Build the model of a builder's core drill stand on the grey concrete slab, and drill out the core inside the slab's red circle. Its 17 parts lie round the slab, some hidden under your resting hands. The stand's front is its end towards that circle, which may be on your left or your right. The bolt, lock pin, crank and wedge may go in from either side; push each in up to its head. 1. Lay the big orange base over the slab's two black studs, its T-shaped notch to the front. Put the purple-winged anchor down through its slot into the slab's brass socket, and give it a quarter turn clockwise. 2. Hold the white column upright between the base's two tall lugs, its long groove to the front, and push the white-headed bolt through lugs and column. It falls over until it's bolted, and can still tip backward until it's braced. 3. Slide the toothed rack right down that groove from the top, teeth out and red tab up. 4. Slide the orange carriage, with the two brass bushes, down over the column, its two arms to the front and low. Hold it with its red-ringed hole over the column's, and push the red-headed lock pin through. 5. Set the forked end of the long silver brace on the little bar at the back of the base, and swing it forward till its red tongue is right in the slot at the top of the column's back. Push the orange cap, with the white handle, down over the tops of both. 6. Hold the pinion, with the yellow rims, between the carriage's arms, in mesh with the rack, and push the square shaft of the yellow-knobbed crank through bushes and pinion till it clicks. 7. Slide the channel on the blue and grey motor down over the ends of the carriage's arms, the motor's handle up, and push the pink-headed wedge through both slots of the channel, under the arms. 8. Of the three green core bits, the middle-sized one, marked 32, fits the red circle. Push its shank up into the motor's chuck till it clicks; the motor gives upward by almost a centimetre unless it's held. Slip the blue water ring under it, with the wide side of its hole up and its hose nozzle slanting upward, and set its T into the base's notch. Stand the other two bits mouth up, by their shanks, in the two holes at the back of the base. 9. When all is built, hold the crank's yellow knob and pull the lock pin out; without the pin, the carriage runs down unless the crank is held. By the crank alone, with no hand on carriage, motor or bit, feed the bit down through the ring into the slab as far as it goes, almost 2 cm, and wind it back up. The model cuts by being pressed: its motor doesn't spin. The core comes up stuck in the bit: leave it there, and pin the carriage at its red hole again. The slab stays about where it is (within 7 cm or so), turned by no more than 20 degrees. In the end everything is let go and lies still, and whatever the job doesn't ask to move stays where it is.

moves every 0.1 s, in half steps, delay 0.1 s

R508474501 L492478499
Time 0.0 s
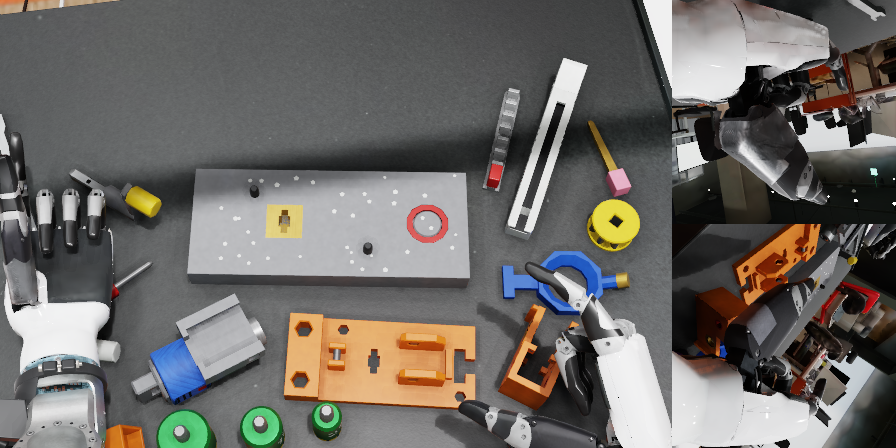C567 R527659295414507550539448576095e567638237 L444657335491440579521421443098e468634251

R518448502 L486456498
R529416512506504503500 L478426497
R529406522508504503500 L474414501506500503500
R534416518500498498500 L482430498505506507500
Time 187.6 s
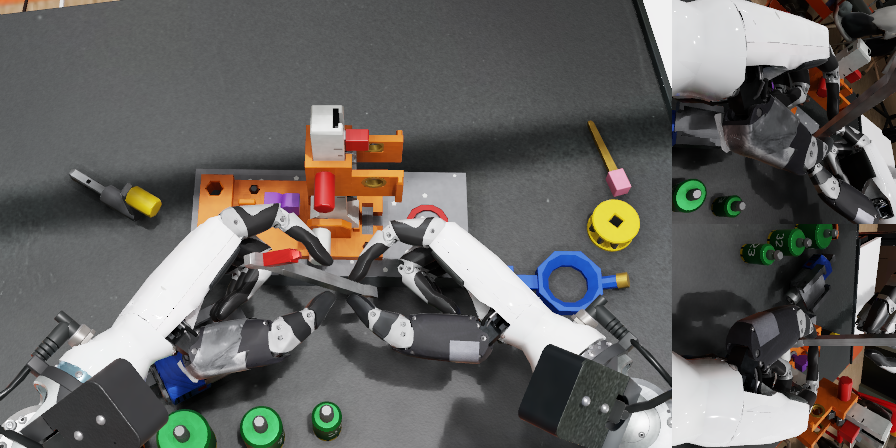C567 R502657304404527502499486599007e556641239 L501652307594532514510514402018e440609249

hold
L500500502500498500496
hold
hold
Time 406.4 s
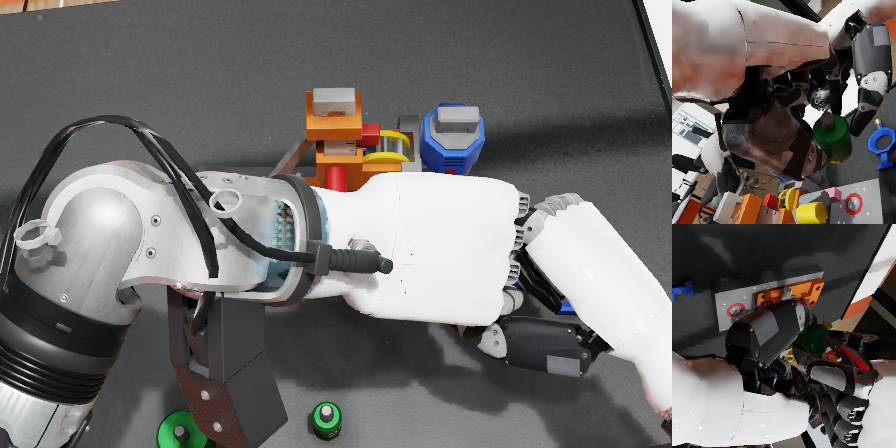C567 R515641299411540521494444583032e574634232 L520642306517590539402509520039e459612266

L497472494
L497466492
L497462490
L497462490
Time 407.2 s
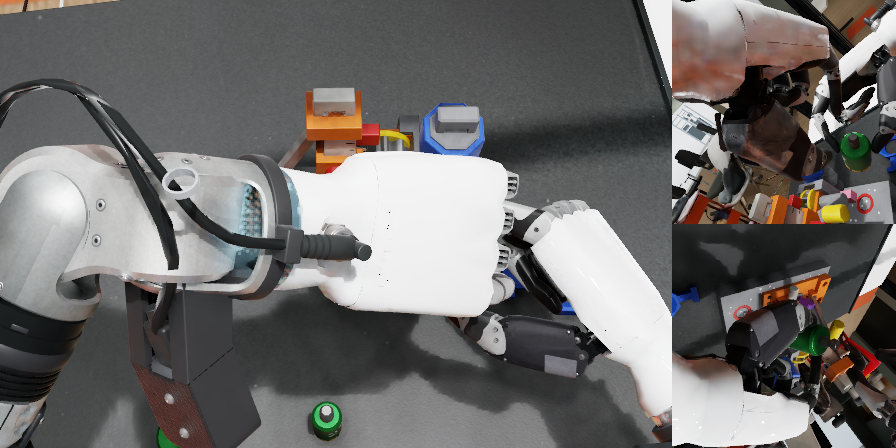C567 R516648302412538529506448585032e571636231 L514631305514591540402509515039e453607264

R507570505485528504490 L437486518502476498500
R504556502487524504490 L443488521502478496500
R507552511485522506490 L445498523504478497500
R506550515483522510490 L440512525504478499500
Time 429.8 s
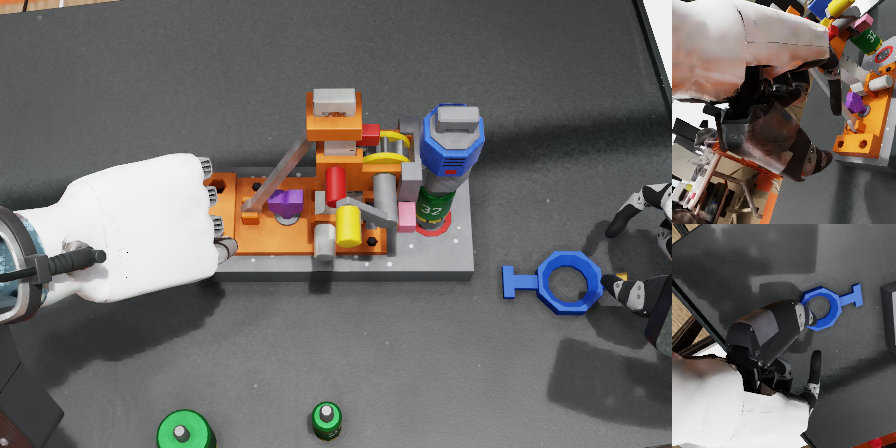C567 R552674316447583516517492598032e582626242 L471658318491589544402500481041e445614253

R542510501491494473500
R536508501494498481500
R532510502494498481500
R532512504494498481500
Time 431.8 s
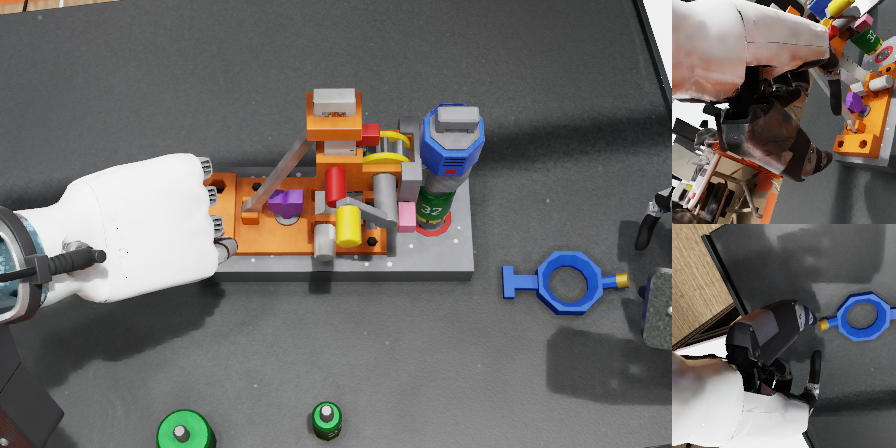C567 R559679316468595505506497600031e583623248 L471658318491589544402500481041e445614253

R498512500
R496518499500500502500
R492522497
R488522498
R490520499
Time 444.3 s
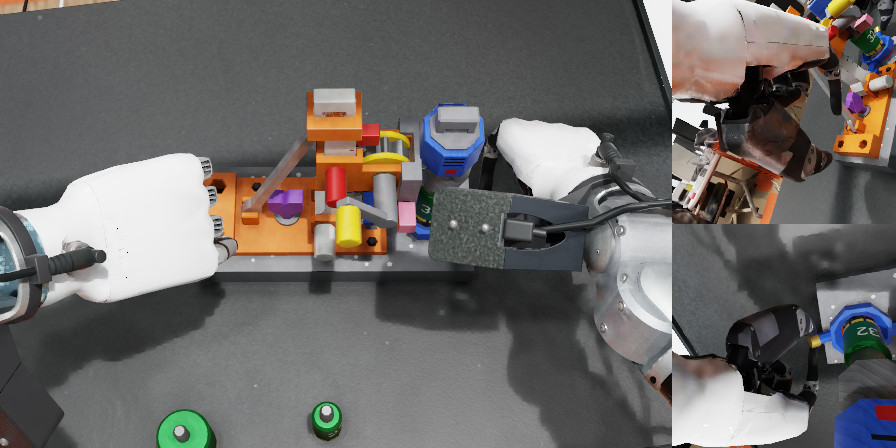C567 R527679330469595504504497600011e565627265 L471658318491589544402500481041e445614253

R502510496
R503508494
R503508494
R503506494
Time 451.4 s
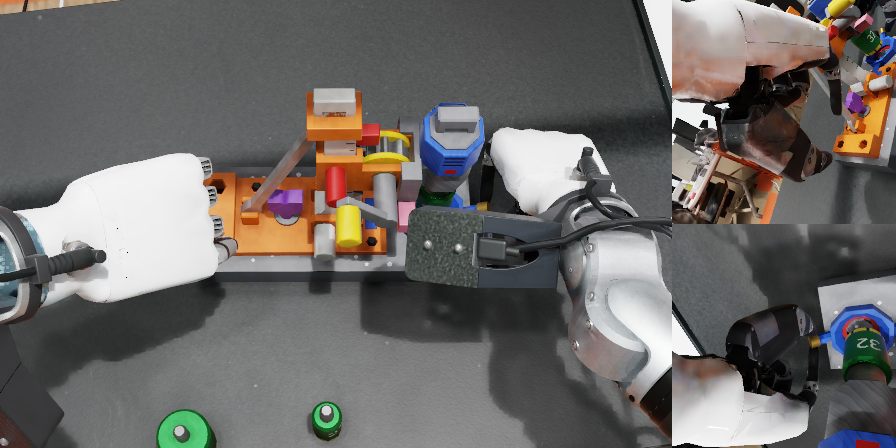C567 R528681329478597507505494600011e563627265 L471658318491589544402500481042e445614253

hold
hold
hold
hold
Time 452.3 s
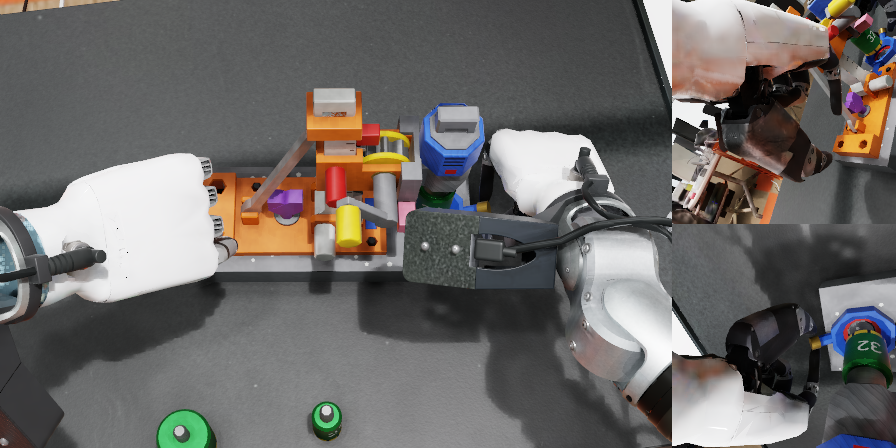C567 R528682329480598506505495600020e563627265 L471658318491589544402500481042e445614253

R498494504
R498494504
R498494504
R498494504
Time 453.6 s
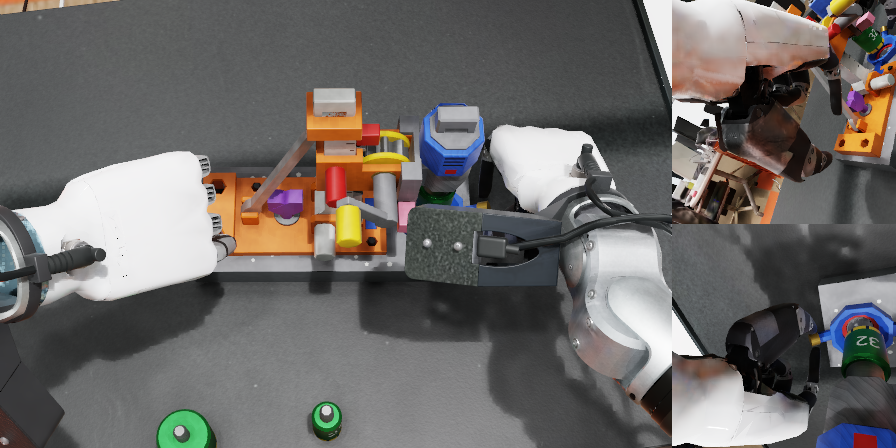C567 R528679329478597507504494600020e564626265 L470655320491588546403503477042e445615252

R506470497 L484446546520466472500
R506464499 L485448542520466472500
R506462499 L486444545522466473500
R517454478513496496500 L486438551524466473500
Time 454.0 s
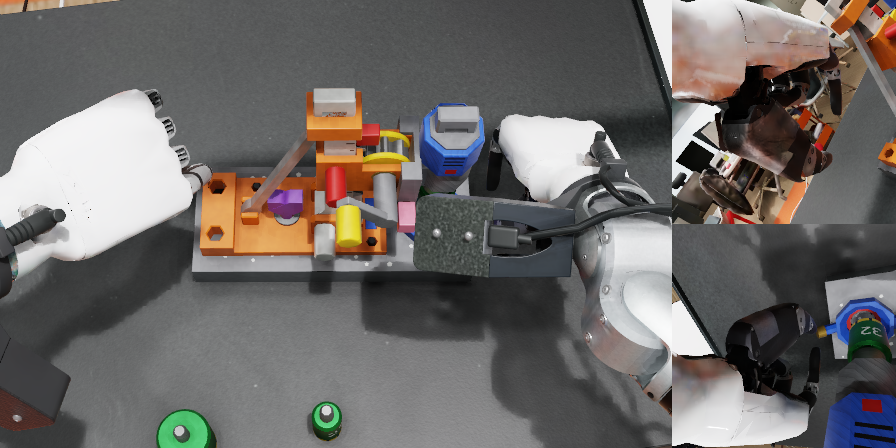C567 R529673328479597506504494600020e569625263 L466646329494584554412522457042e445617251

R526446457523490491500 L483430556524466473500
R521438444532480488508 L485450538516478482500
R505432444534472490508 L492472519507488491500
R493432445533466492512 L495488505
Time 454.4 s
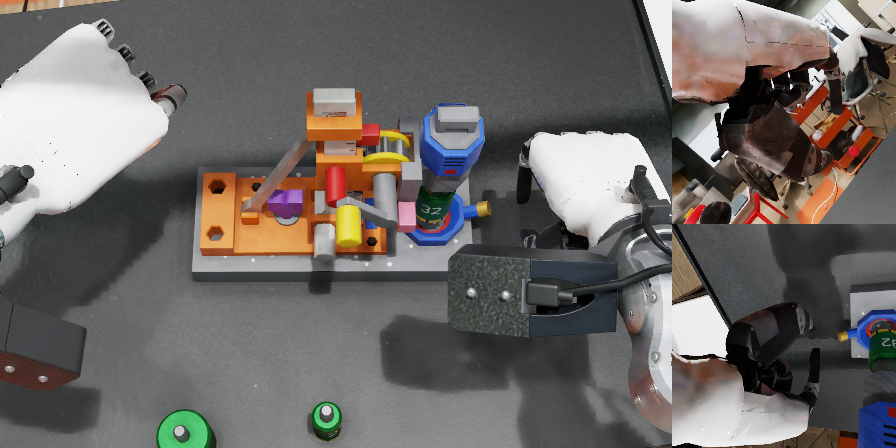C567 R534667319483597517494482598024e577622257 L464640334495580560420533449042e445618251

R486432448533464492510 L498492504
R474432448529462492512 L500492502
R466434447528460489509 L500492502
R474454466517474494506 L502492502
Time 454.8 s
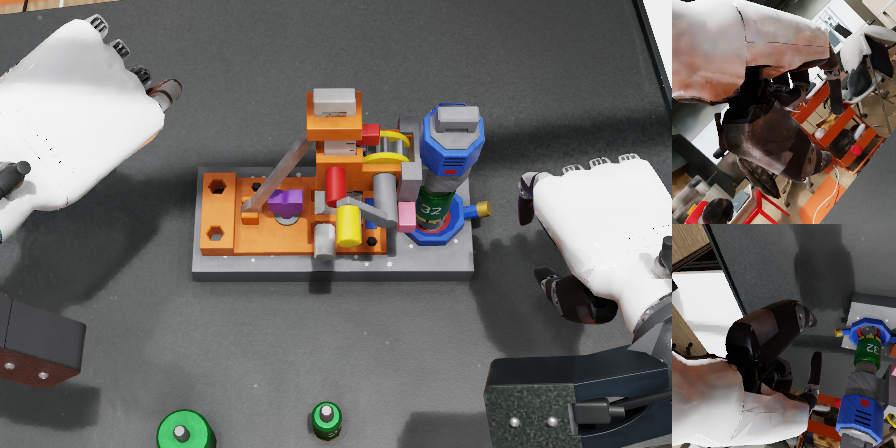C567 R532657309484594529472468590036e585618250 L463639334495580560421533449042e446618251

R468462466513476494509e510492485 L502496502
R460464463509474493509e503498492
R463466461507474491506
R452474462501474494509
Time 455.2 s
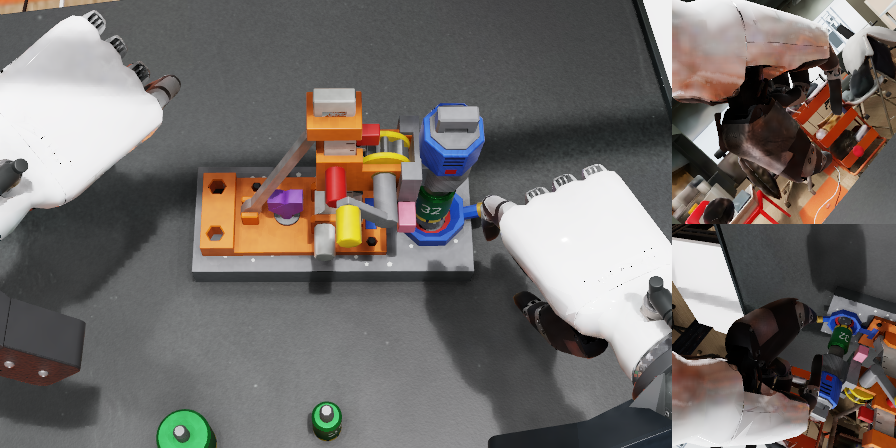C567 R526650302482593531456464582041e586616249 L463639335495580560421533449042e446618251

R445480461497476496509
R446488461493480495506
R443502460486482496507
R438510464482486498507
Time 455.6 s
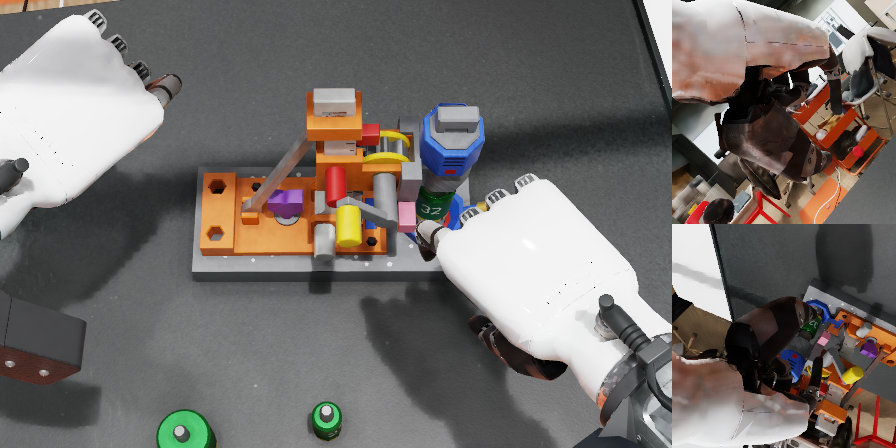C567 R516646296479594527445466576048e583618254 L464639335495580560421534449042e446618251

R451514472482490498505e458538527
R457526476480494499500e453538520
R450532480476496501500
R453524486482496502500
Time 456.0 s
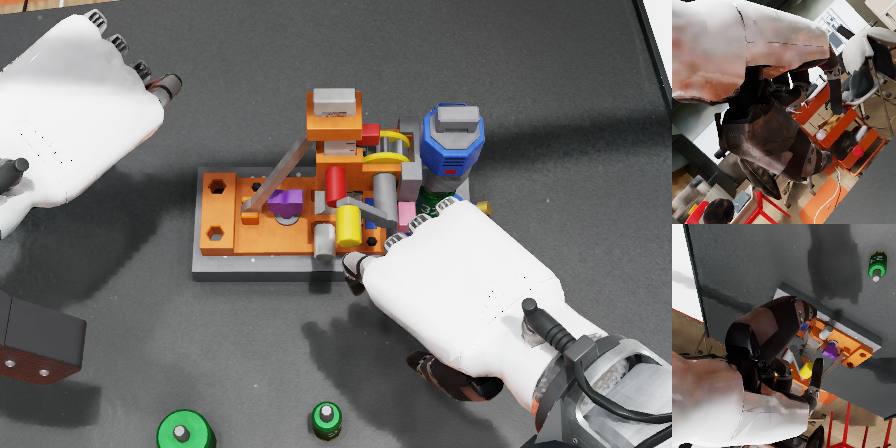C567 R503647291474596514439473575050e574623260 L464639335495580560421534449042e446618251

R454536482478496501500
R450546484473498503500
R448544483473498505500
R450550484473500505500
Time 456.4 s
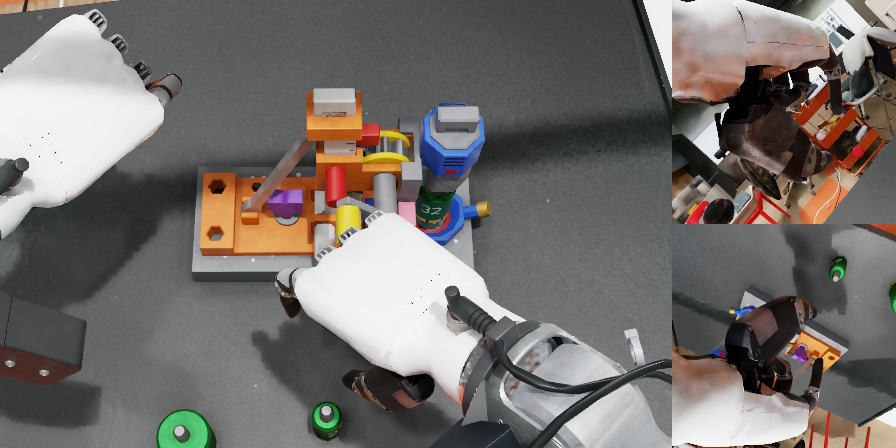C567 R495651288471596502438480576050e567627262 L464639335495580560421534449042e446618251

R448554483473500507500
R461542487479500505500
R464546485479500505500
R456550484479500507500
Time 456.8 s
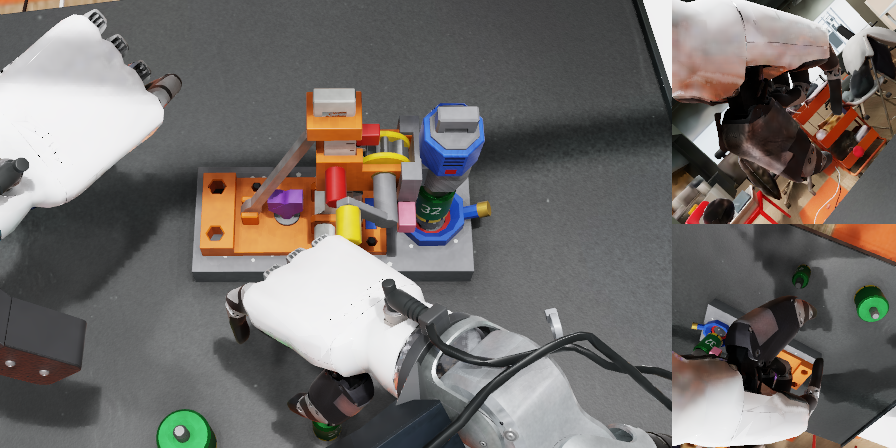C567 R488657287468594491440487579050e560630262 L464639335495580560421534449042e446618251

R446562481475502509500
R454564482477504505500
R464558483481506504500
R470550482486504502500
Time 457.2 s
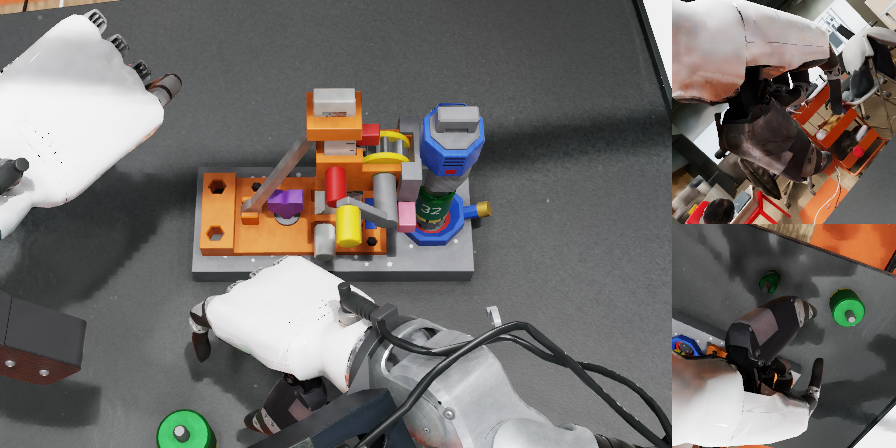C567 R479666286462590481443494582050e554633261 L464639335495580560421534449042e446618251

R476542483488502502500
R480536481490500503500
R484530482492500503500
R486524482494500501500
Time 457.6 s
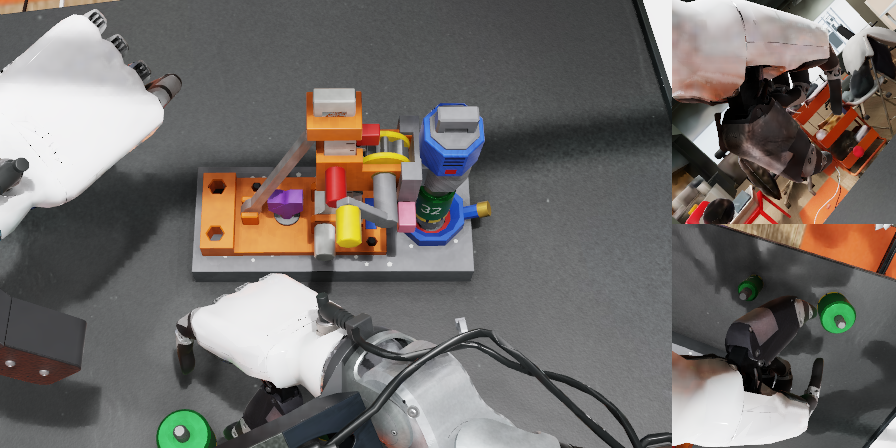C567 R476670285460589478445496583050e551635259 L464639335495580560421534449042e446618251

R486522484494498501500
R484520482494498501500
R484522482492498501500
R484518482494498503500
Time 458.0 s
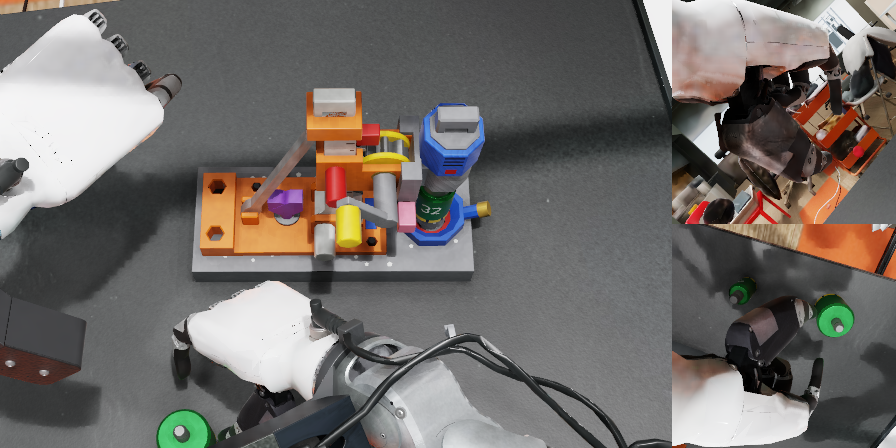C567 R475673285460589477446497584050e550635259 L464639335495580560421534449042e446618251

R490514483494498501500
R492506483
R492504485
R492504485
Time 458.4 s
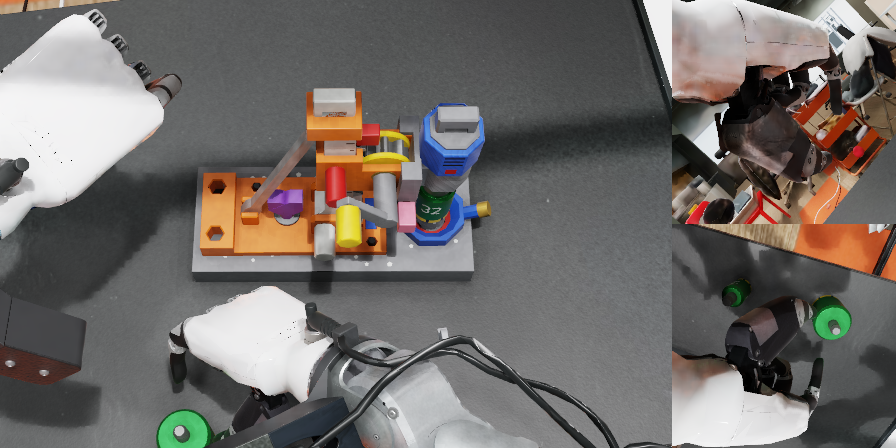C567 R474674285460588476446498584051e549635258 L464639335495580560421534449042e446618251

R494504485
R496502487
R497502490
R497500494
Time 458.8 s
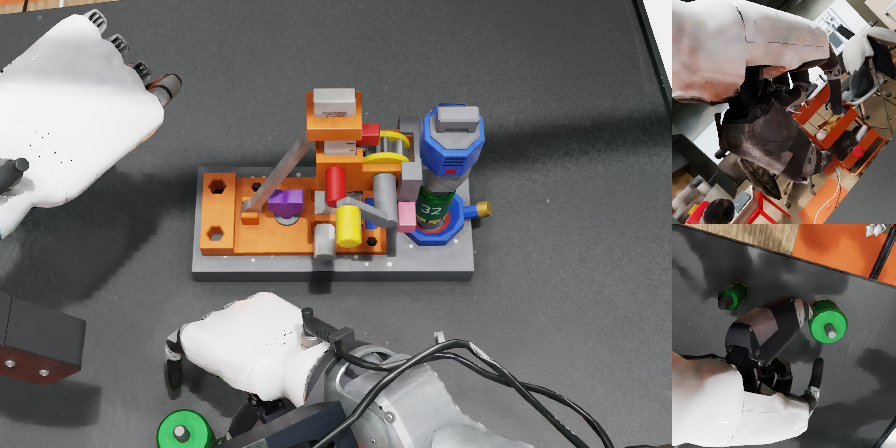C567 R474675283460588475446499584051e549636258 L464639335495580560421534449042e446618251

R499500496
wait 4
R498506500
R496512498
R494518497
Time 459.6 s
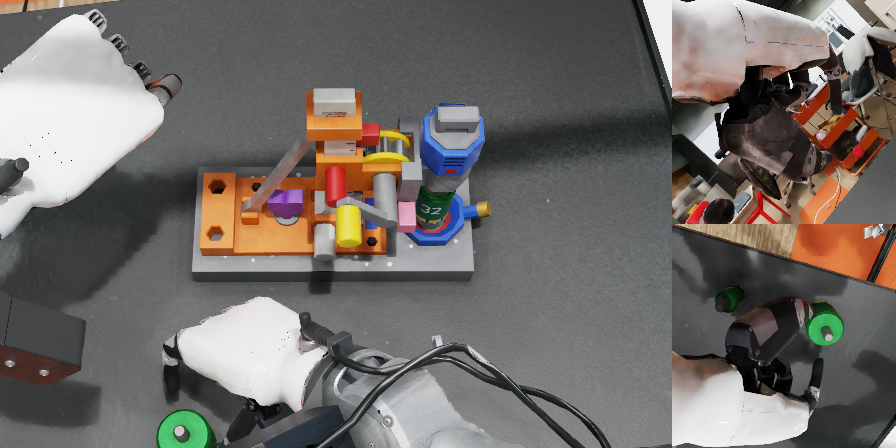C567 R473675283459588475445499584051e548636258 L464639335495580560421534449042e446618251

R493522495
R493522495
R493520495
R495520495
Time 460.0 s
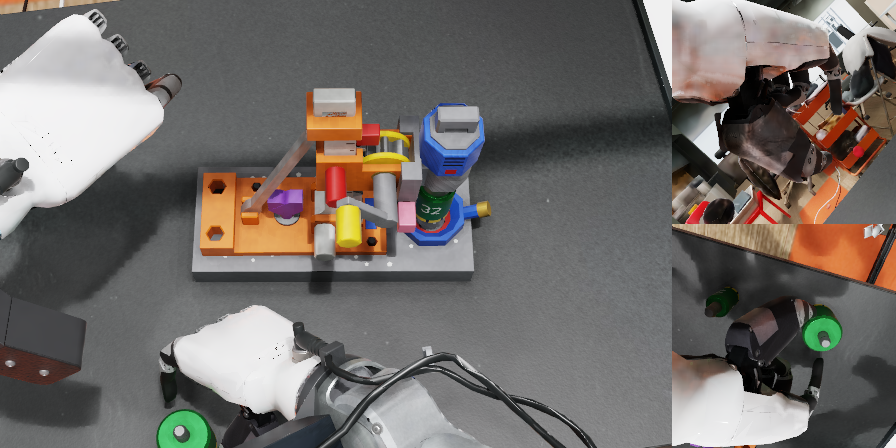C567 R472679282459588475446499584051e547636257 L464639335495580560421534449042e446618251

R493520495
R493522493
R493520493
R495514495
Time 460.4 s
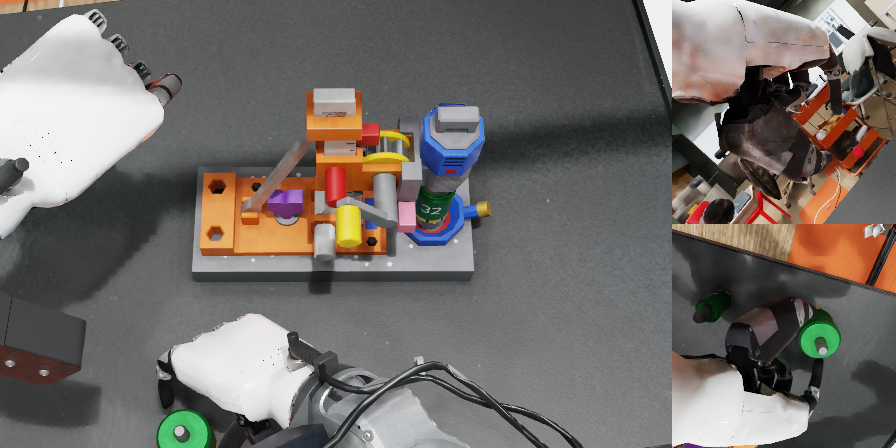C567 R471682281460588475446499584051e546637256 L464639335495580560421534449042e446618251

R496508498
R498504498500498500496
hold
hold
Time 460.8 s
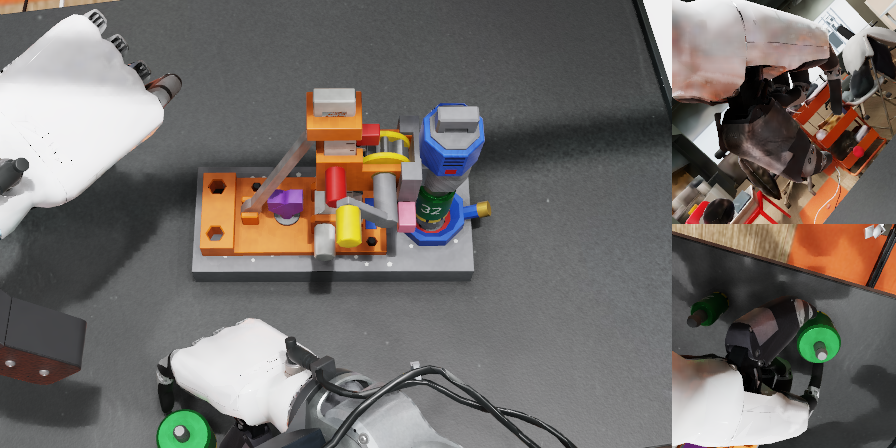C567 R471682281460588474445499584051e546637256 L464639335495580560421534449042e446618251

hold
hold
hold
R498500500500500500460
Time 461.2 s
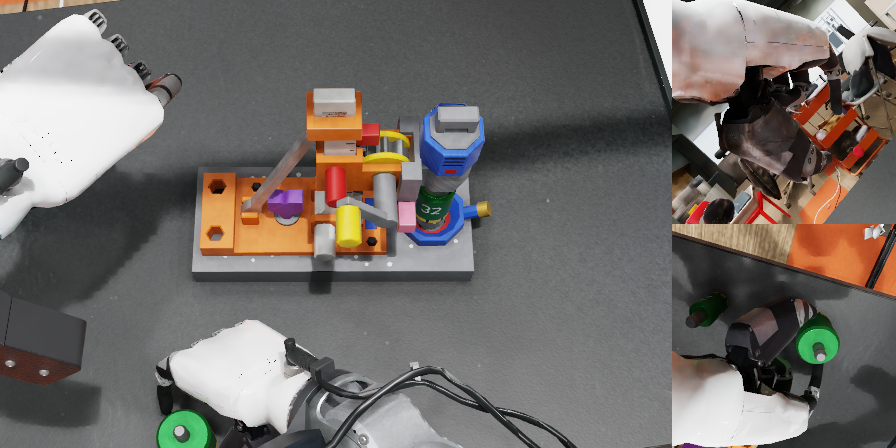C567 R471683281460588474445499584046e546637256 L464639335495580560421534449042e446618251

R500498500500500500460
R500498500500500500465
R500498500500500500465
R500498500500500500465
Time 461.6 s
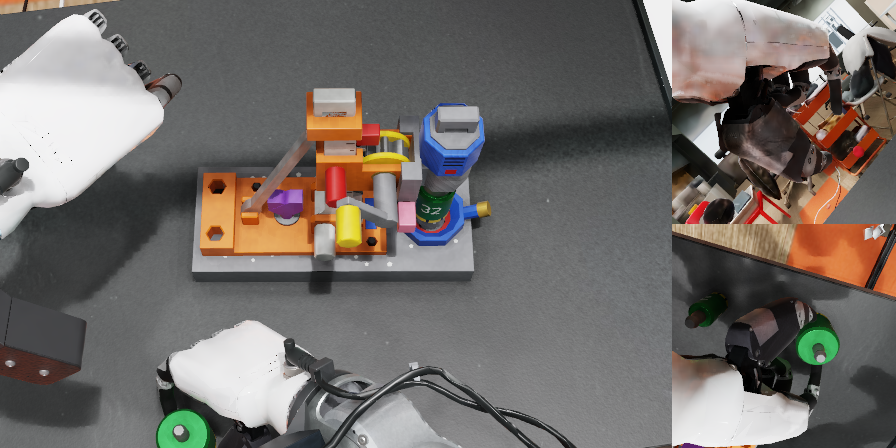C567 R471683281460588474445499583041e546637256 L464639335495580560421534449042e446618251

R500482500
R500464502
R500450502
R499448504
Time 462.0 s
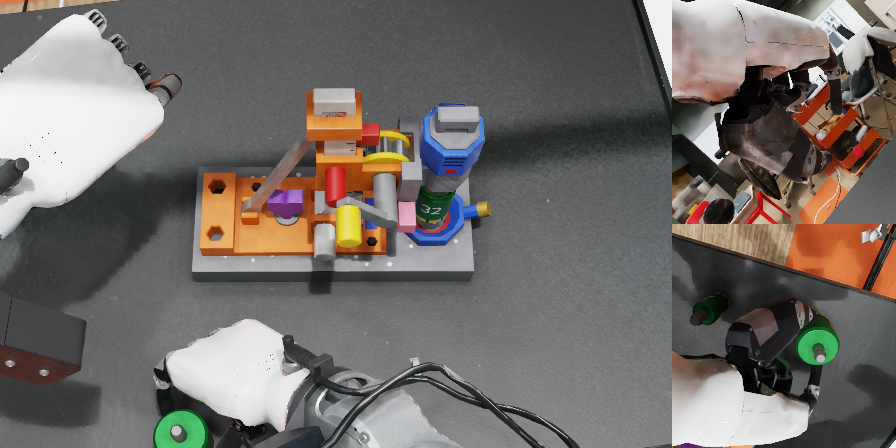C567 R471678280460587473444500583041e546636257 L464639335495580560421534449042e446618251

R501464504
R501482506
R503494506
R503498508
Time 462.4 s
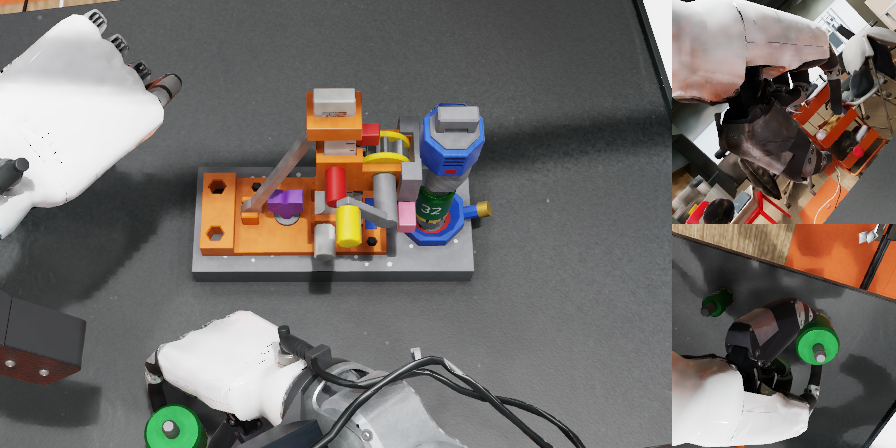C567 R471674280460587473444500583041e546636257 L464639335495580560421534449042e446618251

R501498508
R501498508
R501498506
R501500504
hold
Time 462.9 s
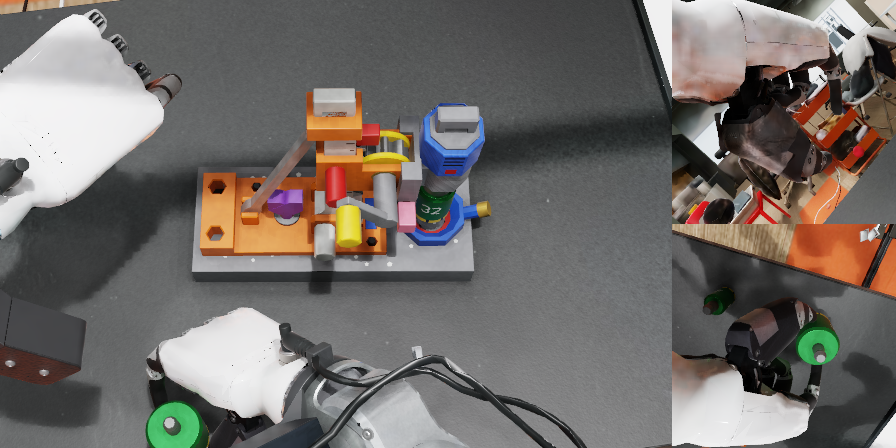C567 R471674281460588474445500583041e547636257 L464639335495580560421534449042e446618251

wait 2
R502482502492506513490
R503466504485510526490
R506446503481514540490
R504438501482514544490
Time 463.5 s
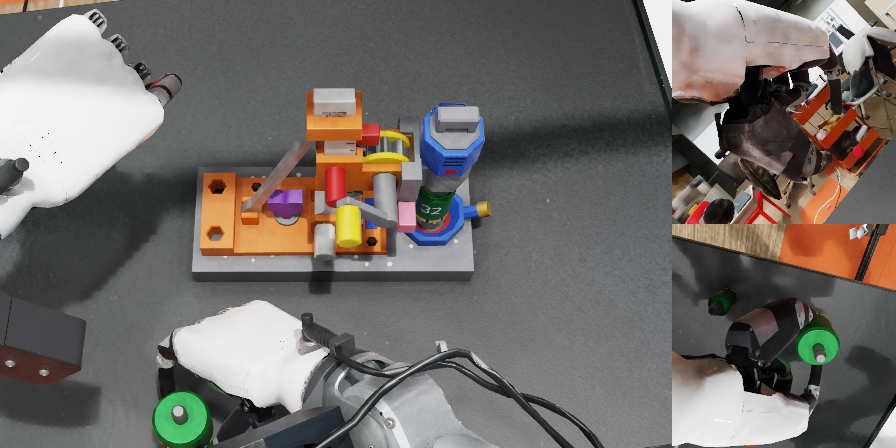C567 R472670282449581471450499587041e550637255 L464639335495580560421534449042e446618251

R506434503486516547490
R506434503488514547490
R508434501488512547490
R508436497488512549490
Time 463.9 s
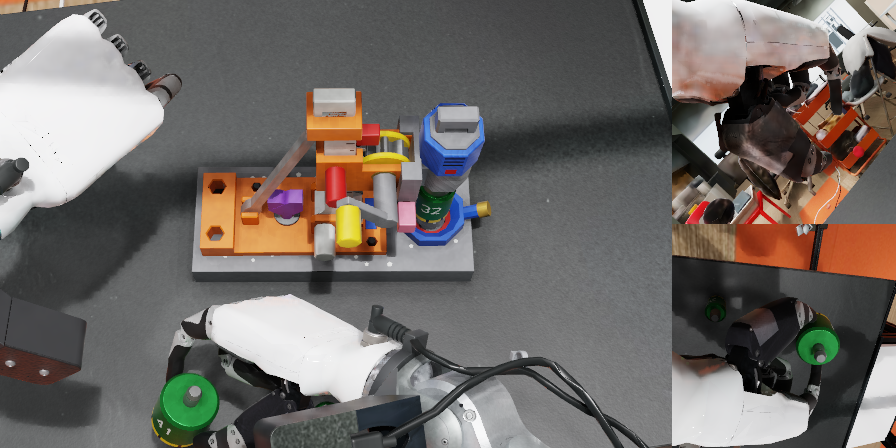C567 R474660283428563472460496592041e555639248 L464639335495580560421534449042e446618251

R511438495490510549490
R513440494490508549490
R513440494489506551490
R515442492488506551490
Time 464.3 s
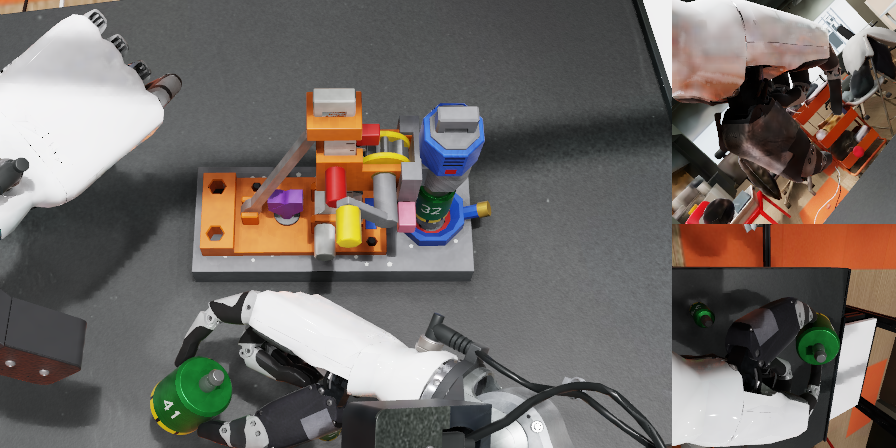C567 R477650284412540474469492595041e558640242 L464639335495580560421534449042e446618251

R517450492486504551490 L515486478494502487500
R517450492484502548490 L530472455487502474500
R511464491490500535490 L527470459489502474500
R513466490488498535490 L525460459490502470500
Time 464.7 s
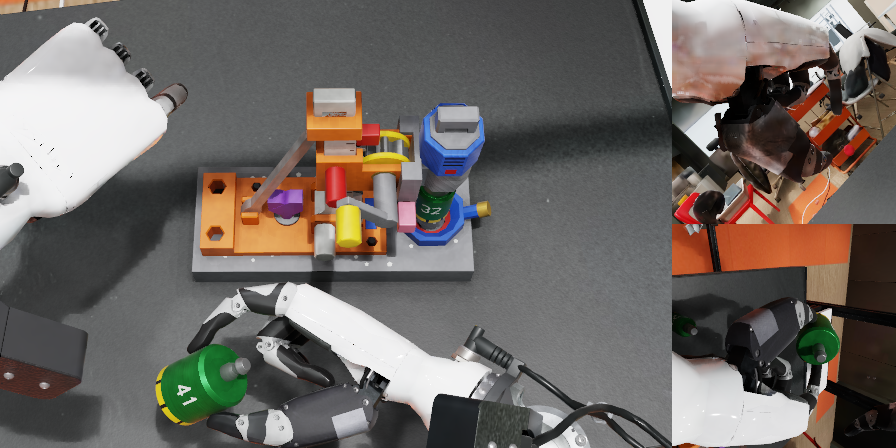C567 R481643284404515476475492596041e558641237 L467636330502583556424538447042e445619250

R516466488483496540490 L522458456484502466500
R522464489478496548490 L525452449481504457500
R525466491476496547490 L523452448479504455500
R525468491474494545490 L520458450479504455505
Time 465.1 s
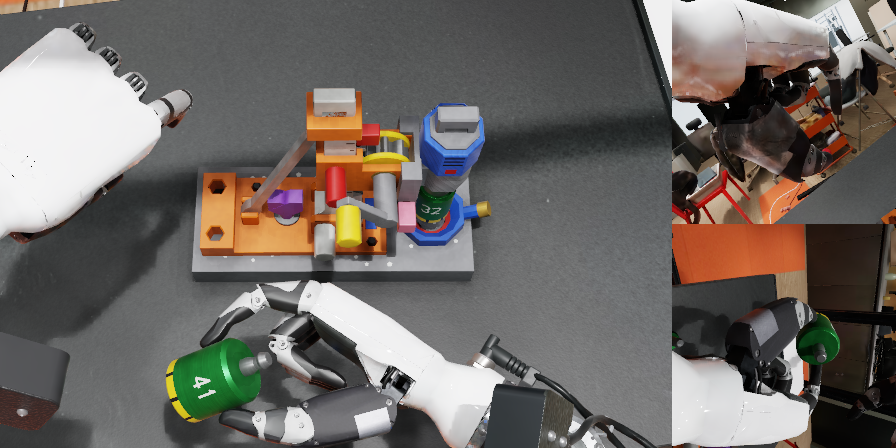C567 R485638284404491474475496597041e557641236 L471630322520586547432547444042e444620247

R527470491472492545490 L520460452479502455505
R527476493468492542490 L520464456479502455505
R527480493466492542490 L519466458478502455505
R527484495465490538490 L517472460477502457506
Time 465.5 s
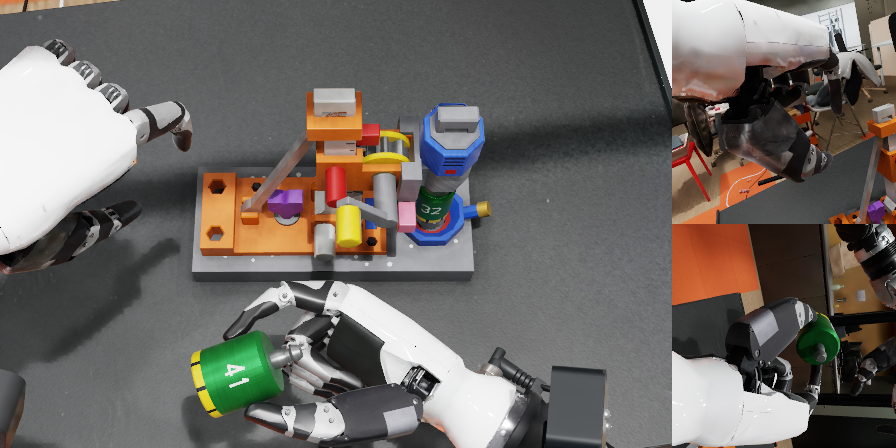C567 R490634285410465475471506596041e555641235 L475625315543583536445556438043e443620244

R527484497463490538490 L515478462477502459506
R527490497461488535490 L517482464477502459506
R524492499460488533490 L516484466475500459505
R522496499458488531490 L516488468475500459506
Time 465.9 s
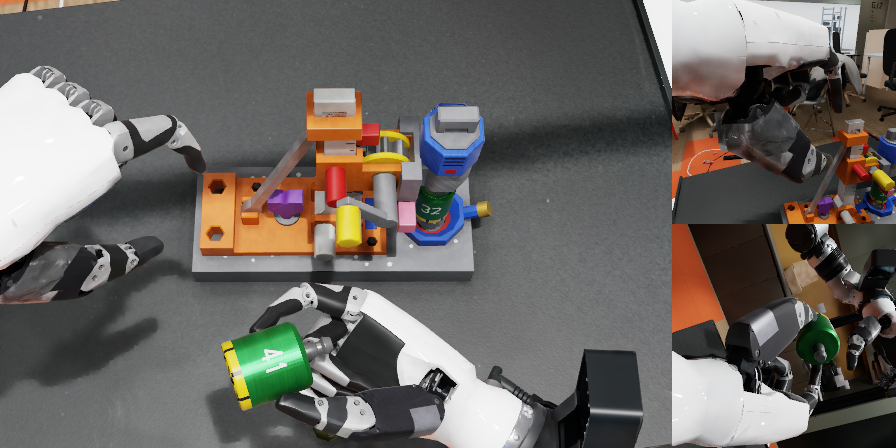C567 R496632286421442481463521591041e554642234 L479623308564573523460558429047e442623239

R522496501456488531490 L516490468475500459505
R522496501456490529490 L518494470475500459506
R522494503458490529490 L518496472475500459506
R522498505456490527490 L519500476475500461505
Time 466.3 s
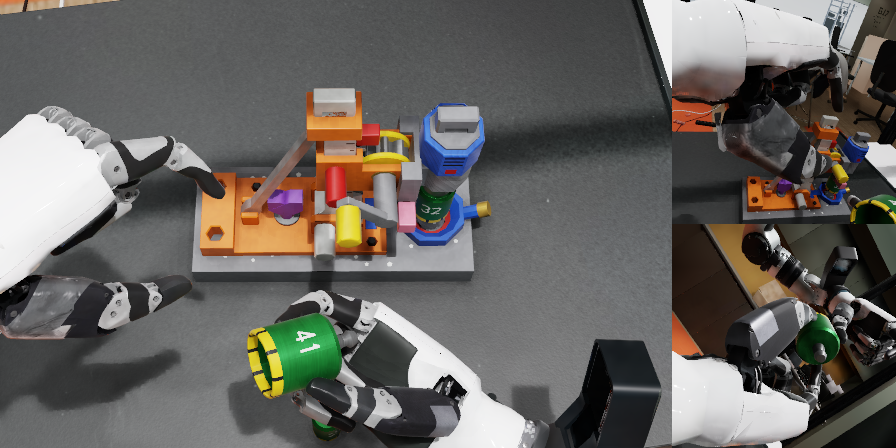C567 R499632289430429493457534583041e555641232 L482623303579560514472555421050e443626235

R519498506456490527490 L517502478475500461500
R521498509454492526490 L519506478475500461500
R521498511454494526490 L521510478475500461500
R525492513456494527490 L523512479473500460500
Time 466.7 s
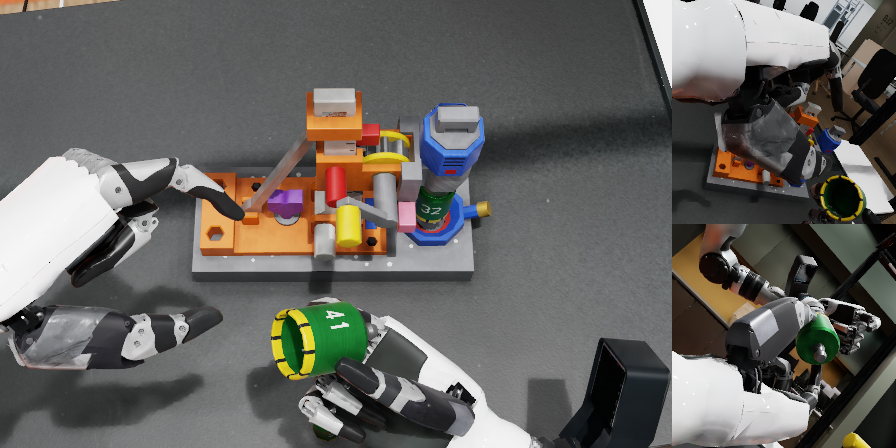C567 R504633292439421510449548571041e556641230 L486623300591541507485548414050e446630231

R528484516459496525490 L525516479473500462500
R521484509473496519490 L529522481473500462500
R510488499486498512490 L531524482473500460500
R501494494495498507490 L532526486475502462500
